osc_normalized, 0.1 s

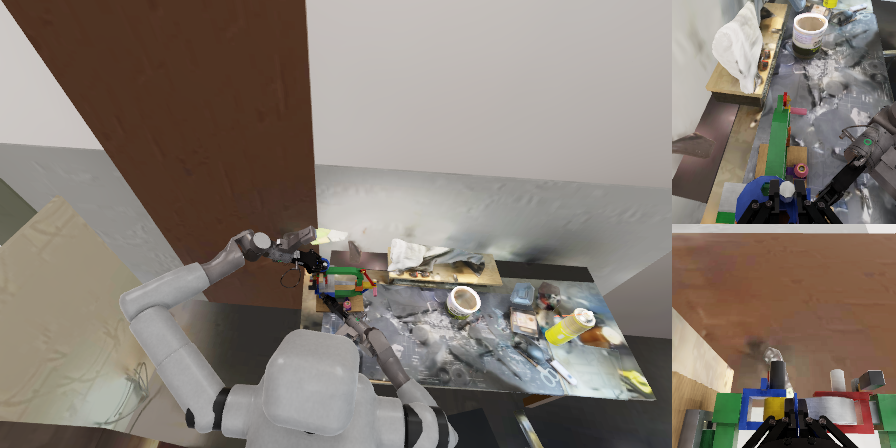R 444 35 122, 64 77 -3, 1 3 100, 2. L 476 30 292, 15 -80 -58, -98 -19 0, 13. Camera -102 -39 1193, 65 4 -76, 8 -100 2

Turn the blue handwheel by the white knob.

[0.002, 0.000, 0.000, 0.000, 0.000, 0.000, 1.00, 0.000, 0.000, 0.000, 0.000, 0.000, 0.000, 0.72]
